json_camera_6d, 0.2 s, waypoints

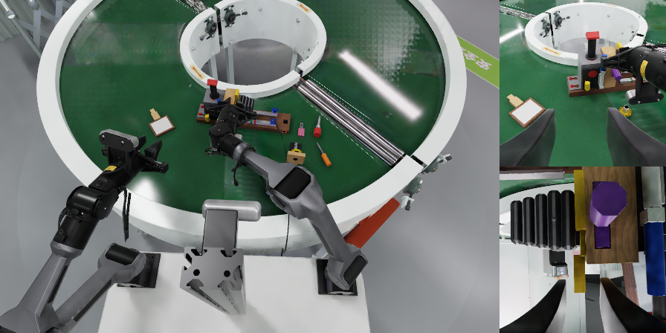R -52 -211 987, 13 -63 77, -99 -14 5, 27. L -251 -59 755, 29 -60 75, 95 27 -15, 40. Camera 921, 1 -47 -88
{"right": {"position": [-0.052, -0.211, 0.987], "rotation": [-0.073, 0.764, 0.642, -0.989, -0.138, 0.052], "gripper": 0.027}, "left": {"position": [-0.251, -0.059, 0.755], "rotation": [0.112, -0.755, -0.647, 0.952, 0.268, -0.148], "gripper": 0.040}}

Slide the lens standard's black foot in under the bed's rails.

{"right": {"position": [-0.040, -0.192, 0.959], "rotation": [-0.141, 0.800, 0.583, -0.977, -0.209, 0.051], "gripper": 0.028}, "left": {"position": [-0.251, -0.059, 0.755], "rotation": [0.112, -0.755, -0.647, 0.952, 0.268, -0.148], "gripper": 0.041}}
